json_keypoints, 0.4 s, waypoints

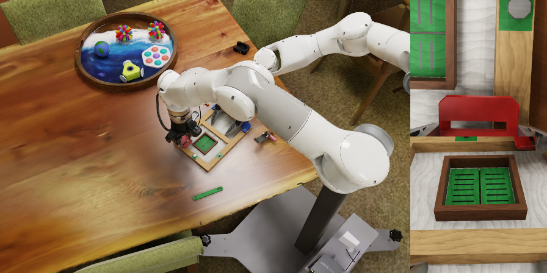R 454 129 18, -2 85 -53, 100 3 0, 63. L 504 263 34, -6 -1 -100, -5 100 0, 42. Camera -33 693 1204, 36 -36 -86, -71 -70 0
{"right": {"points": [457.3, 27.2, 81.5, 413.0, 127.5, 17.5, 495.9, 130.0, 17.8]}, "left": {"points": [512.0, 264.1, 154.0, 502.7, 294.1, 34.2, 505.9, 232.4, 34.4]}}

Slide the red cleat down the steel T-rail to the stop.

{"right": {"points": [457.3, 27.2, 81.5, 412.6, 127.5, 17.5, 496.3, 130.1, 17.8]}, "left": {"points": [512.9, 258.0, 154.0, 504.7, 267.3, 34.2, 505.7, 247.3, 34.2]}}
